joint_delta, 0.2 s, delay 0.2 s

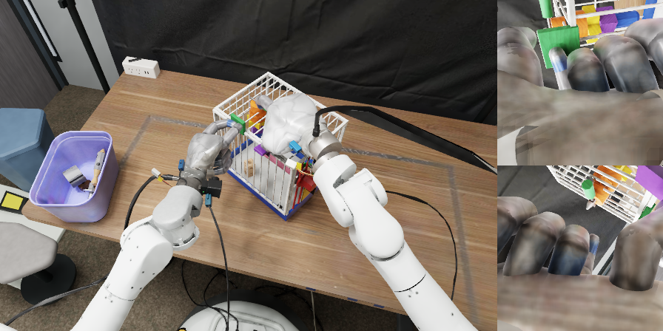R joints -39 -39 -31 -129 -63 -6 27, 565 24 314, 47 34 -81, -81 -20 -55, 74, tips -55 -129 219, -62 -222 220, -19 -163 137, 1 -168 131, 22 -172 125. L joints 66 12 16 -133 -30 33 38, 568 100 292, 67 -73 13, 64 48 -60, 21, tips -40 146 213, -42 191 217, -11 152 137, 10 155 132, 31 158 127. Camera 35 -43 880, 58 12 -80, 21 -98 0

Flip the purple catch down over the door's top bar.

R498501498489499496509499 L500500500500500500500499r500500500
